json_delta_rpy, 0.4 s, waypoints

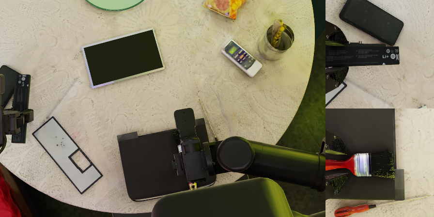R 164 -34 64, 0 0 -100, -9 -100 0, 35. L 427 388 71, 29 -10 -95, -30 -96 1, 37. Camera 162 41 1223, 15 -4 -99, -27 -96 0

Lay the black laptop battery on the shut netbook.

{"right": {"position": {"x": -0.1, "y": -21.8, "z": 57.8}, "rotation": {"roll": 1.8, "pitch": 0.0, "yaw": 0.2}, "grip": 0.34}, "left": {"grip": 0.24}}
